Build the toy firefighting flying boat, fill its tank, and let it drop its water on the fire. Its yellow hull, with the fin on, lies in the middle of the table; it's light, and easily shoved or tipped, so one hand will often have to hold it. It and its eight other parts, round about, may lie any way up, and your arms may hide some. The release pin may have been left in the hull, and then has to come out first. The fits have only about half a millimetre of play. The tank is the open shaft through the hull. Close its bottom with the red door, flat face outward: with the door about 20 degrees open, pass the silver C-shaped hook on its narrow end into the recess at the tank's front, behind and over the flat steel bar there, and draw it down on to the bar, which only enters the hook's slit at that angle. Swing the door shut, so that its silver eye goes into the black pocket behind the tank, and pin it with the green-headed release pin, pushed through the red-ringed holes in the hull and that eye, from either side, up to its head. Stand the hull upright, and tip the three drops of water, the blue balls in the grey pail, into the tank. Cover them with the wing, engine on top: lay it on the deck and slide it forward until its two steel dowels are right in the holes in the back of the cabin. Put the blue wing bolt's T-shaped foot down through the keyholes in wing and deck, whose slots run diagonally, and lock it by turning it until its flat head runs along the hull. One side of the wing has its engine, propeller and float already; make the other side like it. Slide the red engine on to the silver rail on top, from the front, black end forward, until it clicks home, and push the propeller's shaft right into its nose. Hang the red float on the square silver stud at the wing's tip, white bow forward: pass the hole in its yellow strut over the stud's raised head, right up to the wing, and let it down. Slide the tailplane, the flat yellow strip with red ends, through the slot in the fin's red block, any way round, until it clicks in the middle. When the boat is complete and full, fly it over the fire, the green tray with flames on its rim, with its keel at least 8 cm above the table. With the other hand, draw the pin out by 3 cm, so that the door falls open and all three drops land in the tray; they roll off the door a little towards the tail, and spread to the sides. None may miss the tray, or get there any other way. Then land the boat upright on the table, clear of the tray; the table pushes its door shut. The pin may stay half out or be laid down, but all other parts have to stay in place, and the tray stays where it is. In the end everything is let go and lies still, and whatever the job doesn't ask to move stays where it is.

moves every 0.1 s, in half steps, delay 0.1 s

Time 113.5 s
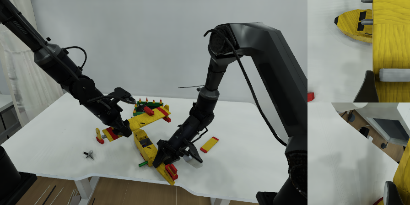C530 R503617339438571466438429467030 L476591357540587528560499420060

L532544482506516497490
L525544479506516497490
L520538481506514497490
L518536482503512496490
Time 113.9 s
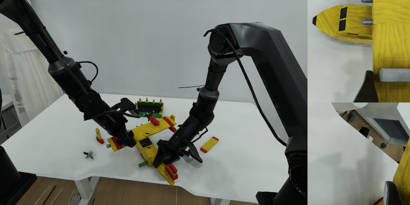C530 R503617339438571466438429467030 L480600353541588525553500415060

L516528484503510496490
L513524488503508496490
L511520492503508496490
L508516497503506496490
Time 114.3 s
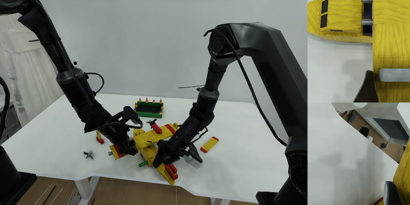C530 R503617339438571466438429467030 L481605351542588524550499414060

L508514497504506497490
L508514497504506497490
L508508497503506496490
L508506503505504495490
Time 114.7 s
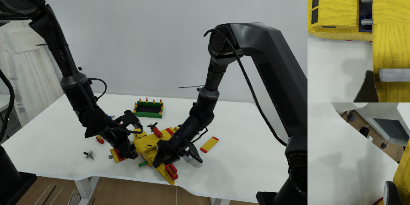C530 R503617339438571466438429467030 L481608350541588523549499413060

L511506507505502495490
L509504505505502495490
L509500505505502495490
L509494507505502495490
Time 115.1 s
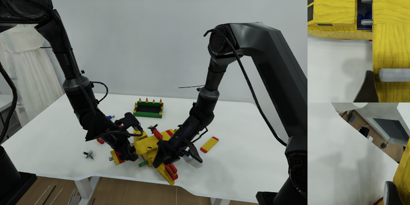C530 R503617339438571466438429467030 L482610350542588523549499413060

L509494505505502495490
L507494505503502496490
L507494505503502496490
L505496505
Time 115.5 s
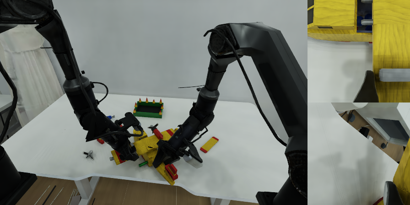C530 R503617339438571466438429467030 L482609350543587524549500413060

L503498504
hold
hold
hold
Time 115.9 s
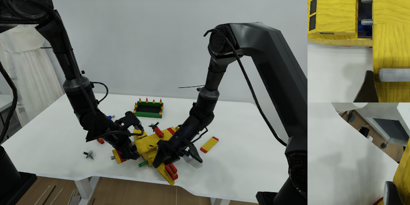C530 R503617339438571466438429467030 L483609351544586524549500413060

hold
hold
L498510498
L496518499
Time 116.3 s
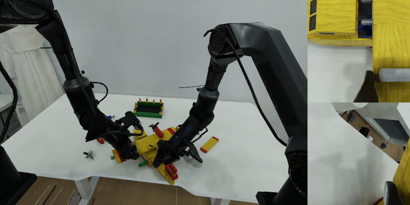C530 R503617339438571466438429467030 L483609351544587524548500412060

L496516499
L498512502500500498490
L501510508
L501506508
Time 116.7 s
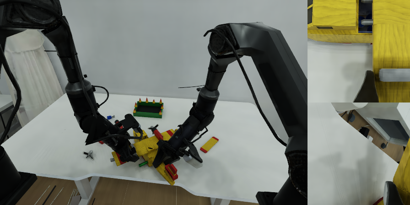C530 R503617339438571466438429467030 L482612351544587524548500412060

L503504504
L501500506
L499500508
L497500508
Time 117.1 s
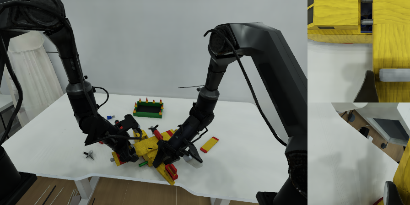C530 R503617339438571466438429467030 L482612351545586524547500412060

L497500510
L497500510
L497500510
L499500510
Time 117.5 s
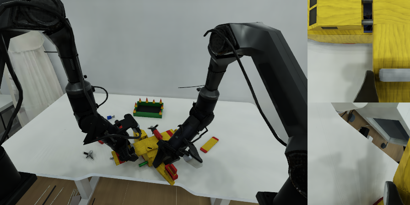C530 R503617339438571466438429467030 L481612352545586523546500411060

L499500508
L501500508
L501500508
L501500508
L501500508
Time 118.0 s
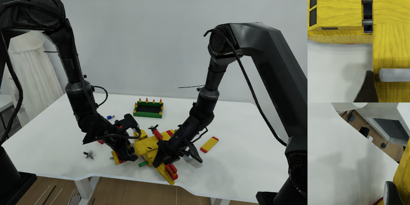C530 R503617339438571467438429467030 L481612352545586523546500411060

L499500504
hold
hold
hold
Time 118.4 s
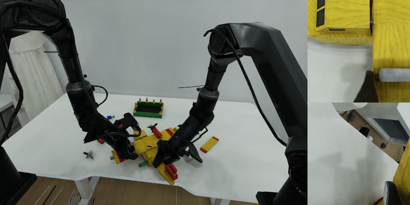C530 R503617339438571467438429466030 L481612353545586524548499412060

hold
L498500500
L497502504
L495502507498498500490
L495502507
L497502504
L496500503
hold
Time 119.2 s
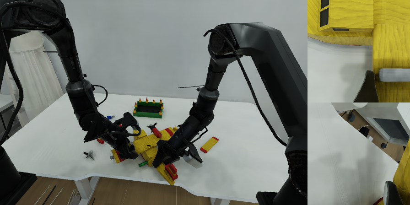C530 R503617339438571467438429467030 L481612354545586524548499412060

hold
hold
L497502496
L497502492500502502490
